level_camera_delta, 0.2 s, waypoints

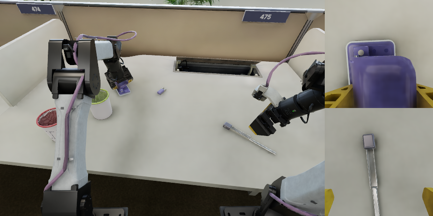R 326 410 363, -34 87 34, 74 3 67, 94. L -197 473 659, 1 91 41, 87 -21 44, 55. Camera 505, 0 70 72, 100 0 0

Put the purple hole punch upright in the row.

R500500500499500500501 L499480491500499500493
